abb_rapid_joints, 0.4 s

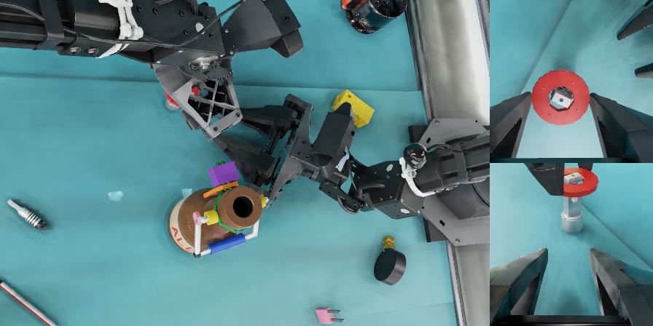R joints 2 29 54 35 -71 -4, 81 -60 28, 49 84 -22, 86 -50 0, 29. L joints 14 20 6 5 47 -21, 120 1 62, 12 -23 -97, -87 -50 1, 43. Camera -114 199 696, 19 -38 -90, -9 -92 37
T_ROB_R: MoveAbsJ [2.2,28.8,53.9,34.9,-71.2,-4.2], vmax, fine, tool0;
T_ROB_R: g_MoveTo 29.5;
T_ROB_L: MoveAbsJ [13.5,20.1,5.9,5.5,47.4,-21.1], vmax, fine, tool0;
T_ROB_L: g_MoveTo 42.7;

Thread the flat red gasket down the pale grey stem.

T_ROB_R: g_MoveTo 30.3;
T_ROB_L: MoveAbsJ [13.6,21.5,6.1,5.1,46.5,-20.8], vmax, fine, tool0;
T_ROB_L: g_MoveTo 0.0;
